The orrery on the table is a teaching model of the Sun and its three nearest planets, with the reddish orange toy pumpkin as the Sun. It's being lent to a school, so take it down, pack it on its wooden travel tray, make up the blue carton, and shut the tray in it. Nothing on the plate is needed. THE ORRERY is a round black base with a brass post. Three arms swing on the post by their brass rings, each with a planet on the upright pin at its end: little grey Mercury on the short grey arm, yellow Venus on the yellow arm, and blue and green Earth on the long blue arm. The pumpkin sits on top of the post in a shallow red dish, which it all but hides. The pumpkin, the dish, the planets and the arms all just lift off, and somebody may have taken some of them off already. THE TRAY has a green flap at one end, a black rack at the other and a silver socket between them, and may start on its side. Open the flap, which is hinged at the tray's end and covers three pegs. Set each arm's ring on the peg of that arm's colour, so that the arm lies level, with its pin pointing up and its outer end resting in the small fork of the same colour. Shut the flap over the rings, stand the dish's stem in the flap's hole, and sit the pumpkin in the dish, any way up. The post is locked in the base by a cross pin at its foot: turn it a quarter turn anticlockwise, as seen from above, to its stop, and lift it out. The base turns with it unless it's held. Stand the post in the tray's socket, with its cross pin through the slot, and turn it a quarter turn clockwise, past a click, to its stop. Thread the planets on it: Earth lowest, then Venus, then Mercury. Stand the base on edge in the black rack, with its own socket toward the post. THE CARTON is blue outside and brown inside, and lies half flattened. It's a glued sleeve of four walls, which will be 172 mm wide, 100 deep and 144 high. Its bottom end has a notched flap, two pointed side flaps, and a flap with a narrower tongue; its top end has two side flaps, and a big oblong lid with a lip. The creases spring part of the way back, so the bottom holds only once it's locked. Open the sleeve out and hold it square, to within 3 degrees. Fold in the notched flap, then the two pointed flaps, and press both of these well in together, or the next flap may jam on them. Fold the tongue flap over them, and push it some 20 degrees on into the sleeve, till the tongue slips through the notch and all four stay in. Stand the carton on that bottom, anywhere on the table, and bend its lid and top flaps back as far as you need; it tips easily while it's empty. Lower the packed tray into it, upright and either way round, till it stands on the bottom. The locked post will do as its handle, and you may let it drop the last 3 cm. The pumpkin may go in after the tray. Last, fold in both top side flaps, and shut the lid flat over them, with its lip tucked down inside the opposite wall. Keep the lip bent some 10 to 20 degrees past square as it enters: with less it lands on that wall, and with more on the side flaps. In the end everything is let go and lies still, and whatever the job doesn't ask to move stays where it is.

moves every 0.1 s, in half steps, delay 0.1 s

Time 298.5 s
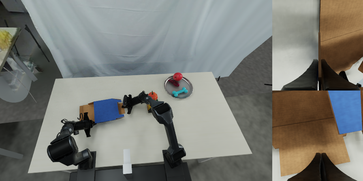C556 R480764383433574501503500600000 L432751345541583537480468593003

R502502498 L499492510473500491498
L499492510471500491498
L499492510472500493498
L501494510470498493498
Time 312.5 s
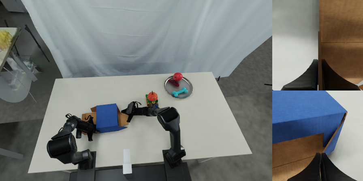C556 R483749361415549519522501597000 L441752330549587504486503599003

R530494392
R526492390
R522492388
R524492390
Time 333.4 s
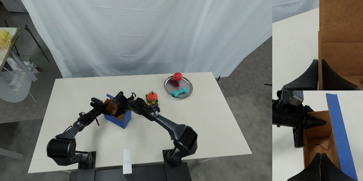C556 R479702355449578537561502580000 L455729372543548576587500451003

R546490572
R546498570
R546504570
R544512568
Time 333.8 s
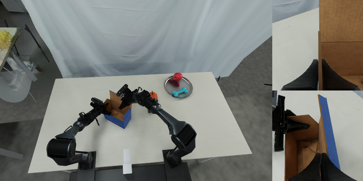C556 R485701367449578537561502579000 L455729372543548576587500451003

R544516568
R541524562
R539530558
R535534553
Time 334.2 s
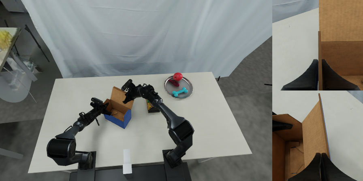C556 R491705377449579536560503580000 L455729372543548576587500451003

R533532553
R525518538
R516508524
R495502488
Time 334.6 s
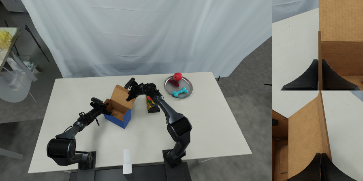C556 R494709382450579535560503580000 L455729372543548577587500451003

R478504458
R473506447
R468506435
R466506431
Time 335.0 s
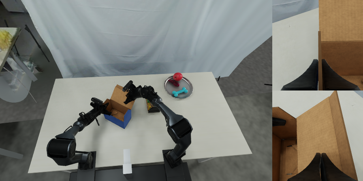C556 R489710375449578535559503580000 L455729372543548577587500451003

R475506440
R474508437
R470508433
R475506443
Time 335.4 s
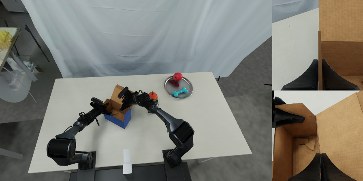C556 R483712364449579535560503580000 L455729372543548577587500451003

R477518446
R477528446
R487546465
R497558484
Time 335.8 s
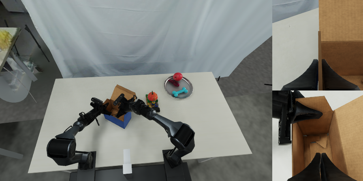C556 R478717355450579535560503580000 L455729372543548577587500451003

R504540498
R506524503
R523504494
R542494484
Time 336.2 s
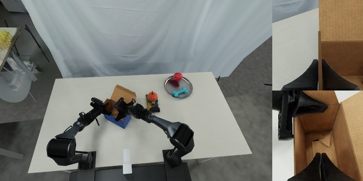C556 R478722354449578536560503580000 L455729372543548577587500451003

R556486477
R562482476
R548490482
R546500482
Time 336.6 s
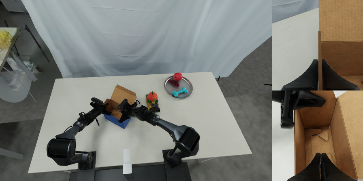C556 R485719351448577537560502580000 L455729372543548576587500451003

R546506482
R548508480
R537506485
R533510489
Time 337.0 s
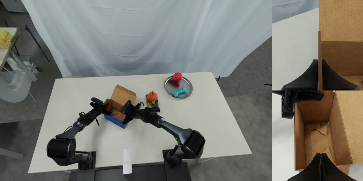C556 R489719348448577537560502580000 L455729372543548576587500451003

R531514489
R531516489
R529514491
R527512492
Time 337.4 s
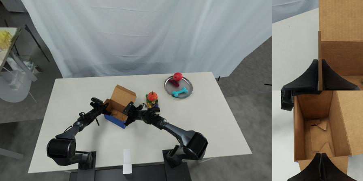C556 R492720347449578536560502580000 L455729372543548576587500451003

R525512492
R523510494
R518508496
R514504499
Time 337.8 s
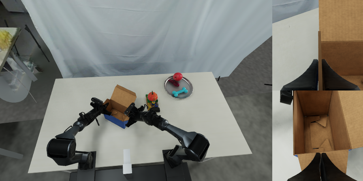C556 R494721345449578536560502580000 L455729372543548576587500451003

R512504499
R512504499
R512504501
R510504501
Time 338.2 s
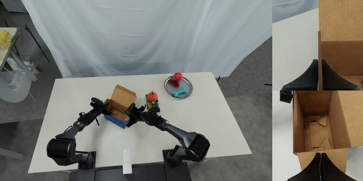C556 R495721345449578537560502580000 L455729372543548576587500451003

R506502501
hold
hold
hold
